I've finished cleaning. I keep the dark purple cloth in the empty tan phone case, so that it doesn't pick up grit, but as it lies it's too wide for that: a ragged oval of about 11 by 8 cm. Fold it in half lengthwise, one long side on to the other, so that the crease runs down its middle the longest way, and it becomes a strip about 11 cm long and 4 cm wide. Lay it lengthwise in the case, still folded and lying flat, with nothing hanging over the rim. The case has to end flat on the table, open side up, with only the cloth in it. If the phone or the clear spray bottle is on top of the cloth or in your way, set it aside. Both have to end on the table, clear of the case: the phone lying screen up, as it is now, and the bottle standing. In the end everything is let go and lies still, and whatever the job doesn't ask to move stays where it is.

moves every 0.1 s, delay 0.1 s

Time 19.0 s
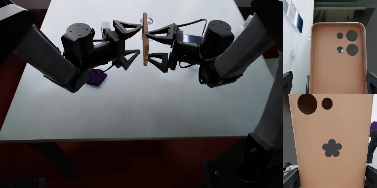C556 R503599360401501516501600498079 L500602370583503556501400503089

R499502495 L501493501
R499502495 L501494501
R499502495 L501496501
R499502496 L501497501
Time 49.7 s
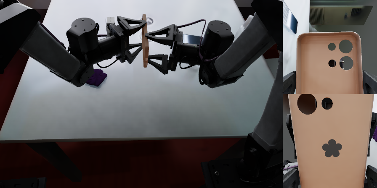C556 R503599358401502514501600498088 L504600374584500554499400502079

hold
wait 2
R514499498
R530499496
R542499494
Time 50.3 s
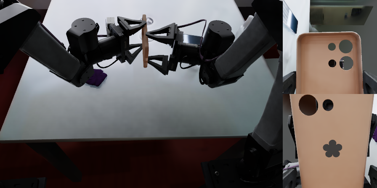C556 R507600359401502516501600496088 L504600374584500554499400502079

R531496492
R525487489504497496500 L488502501503502502500
R524483488506497492500 L476504501506505505500
R523484488506498485500 L474505503511510509500
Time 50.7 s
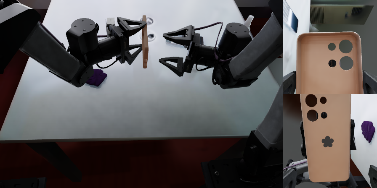C556 R517598359402504518504600499088 L502602373585502552500400503079

R521493490503500479500 L477502506516513512500
R514503490499500475500 L486501504518516513500
R514508487497501472500 L493500502519519514500
R517506485498503469500 L494502502520520515500
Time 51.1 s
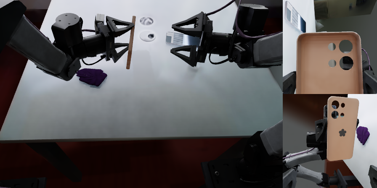C556 R522592360404518521520598508088 L494603376590505543511401489079

R518502484499503468500 L491507503519519516500
R520501483500503468500 L489511503518519517500
R520504482498503469500 L489513502518519517500
R519505482498503470500 L489514501517519516500
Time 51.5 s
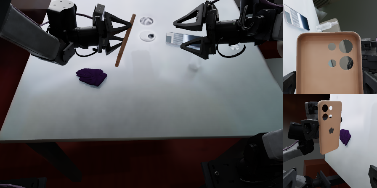C556 R527589360414543527547587513088 L490603378595513529522407469079

R519501484499503470500 L489515501517519516500
R518496485501503471500 L488517500516519516500
R518493486501503471500 L488520499515519517500
R519493486502504472500 L487526497513519517500
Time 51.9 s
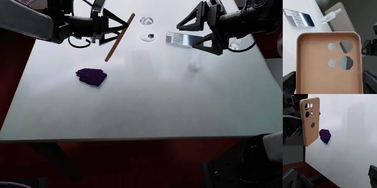C556 R532588358430564532570570513088 L487602381596523517529420447079

R520492487502504472500 L486531494511520517500
R521491487502504472500 L486532491510520517500
R521490488503504472500 L485531488510520516500
R522489488503504471500 L485529486510519516500
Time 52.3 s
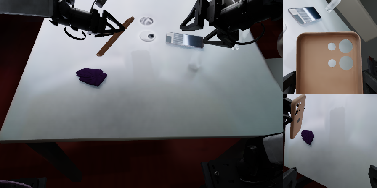C556 R535584358449578537586549514088 L484607384593537506530435430079

R523489488503505471500 L485528488511518517500
R525487489504505471500 L485529489511518518500
R526486489504505471500 L485528490511518518500
R527486489504506471500 L485529490511518518500
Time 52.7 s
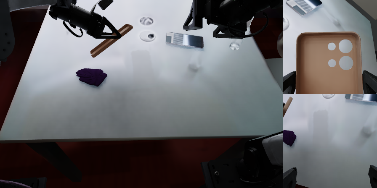C556 R539581357471586543596525515088 L481611384586551498526452416079

R527486490504506471500 L485530489510518518500
R523491491502505479500 L486530489510518518500
R519496492500504486500 L487530489510518518500
R515500493499503491500 L488529489511518518500
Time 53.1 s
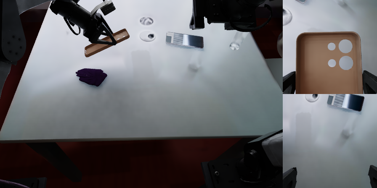C556 R543577356490587548599504513088 L477617385576564495520470407079

R510499493498502494500 L490529489511518518500
R507499493498501496500 L492528490511519518500
R505499493498501497500 L493528491512519518500
R503498495 L492528492512519518500
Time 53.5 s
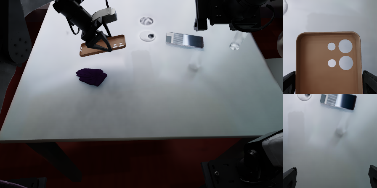C556 R545578355495588548599500511088 L475622385564576495508487401079

R501498496 L491529492511519518500
R501498498 L492531492507515515500
L493533492504511511500
L494534491500507508500
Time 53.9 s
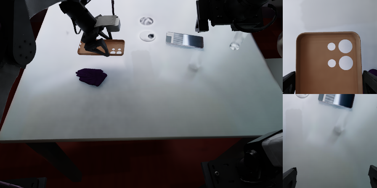C556 R546577354496588547599499511088 L474627385553585497495500400079

L495529491498505506500
L498522493498504504500
L500521494498503502500
L500523491496502502500
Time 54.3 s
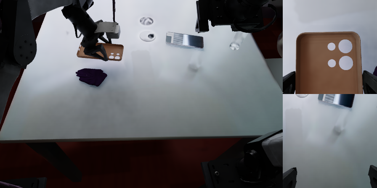C556 R546577354496588547599499511088 L473631385550586498493502400079

L500525489495502502500
L500523490495502502500
L500523490496502502500
L500521490495502502500
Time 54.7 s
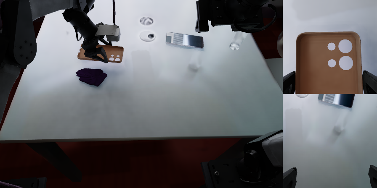C556 R546577354496588547599499511088 L473634385550586499493503400079

L500519489495502502500
L500514491495502502500
L500513490495502502500
L500513490495502502500
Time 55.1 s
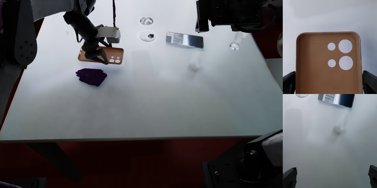C556 R546577354496588547599499511088 L473636385550586498493502400079

L500513490495502502500
L500511490495502502500
L500506492497502502500
L500502495
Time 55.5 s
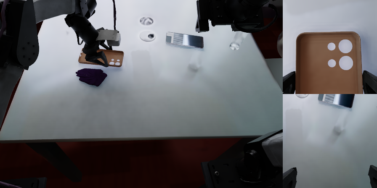C556 R546577354496588547599499511088 L473638384549587496491500400079

L500502496
L500502496
L500502497
L500502497
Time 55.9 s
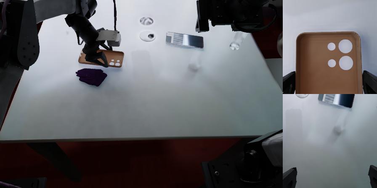C556 R546577354496588547599499511088 L473638384549587495491500400079

L500502498
L500502498
L499502498
L499502498
L500502498
L500502498
L500502498
L499502498
L499502498499500500514
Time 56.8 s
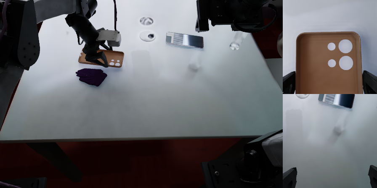C556 R546577354496588547599499511088 L473638384549587495491500400079

L500502498499500500510
L500501499499500500507
hold
L500500502
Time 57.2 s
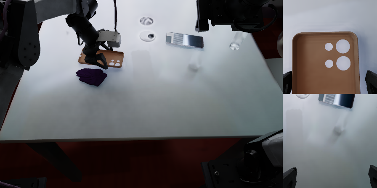C556 R546577354496588547599499511088 L473639383548587494490498401088

hold
L500494502
L500488502
L500476502
L500464503
L496453500503500500500
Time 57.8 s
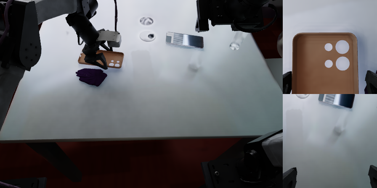C556 R546577354496588547599499511088 L473636381547588491490495401088

L492447495504502501500
L483458483506506506500
L477460476509511509500
L479462481511510507500
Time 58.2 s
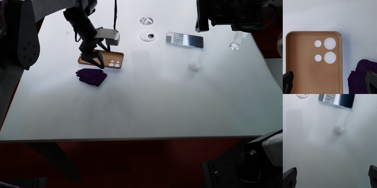C556 R546577354496588547599499511088 L469633374541590484486489402088

L480468486514512507500
L480476487514512507500
L480481487513512508500
L488479498514509504500
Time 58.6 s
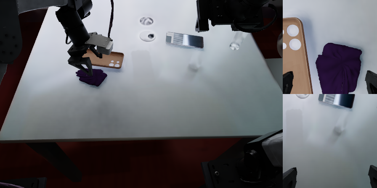C556 R546577354496588547599499511088 L462631363529594481476488404088

L491477504514508503500
L491477504514507502500
L491477502513506502500
L492477503512506501500
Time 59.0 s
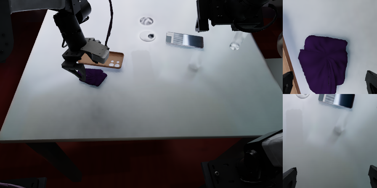C556 R546577354496588547599499511088 L459632359523596482470489405088

L494476506512505500500
L495477507512504500500
L496478505511504500500
L496478505511504500500
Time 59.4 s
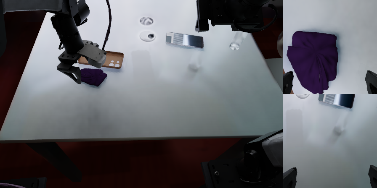C556 R546577354496588547599499511088 L456632357519597482466489407088

L497478506511504500500
L498477508511503499500
L499477510510502498500
L501477512510501497500
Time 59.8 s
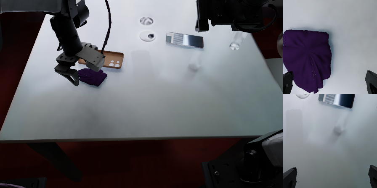C556 R546577354496588547599499511088 L455631356516597483463490407088

L501478512510501497500
L501478511510500497500
L501478511509500497500
L501479510508500497500
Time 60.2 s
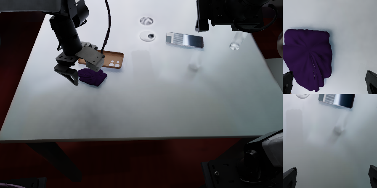C556 R546577354496588547599499511088 L455630356516598486463493407088

L501485509506500498500
L500492506503500499500
L500498503
L500500502
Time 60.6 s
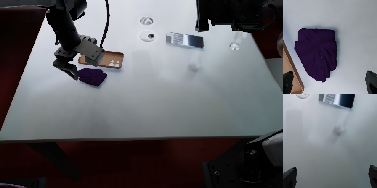C556 R546577354496588547599499511088 L456626358518598491462498407088

hold
L501500502
hold
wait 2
L499502499
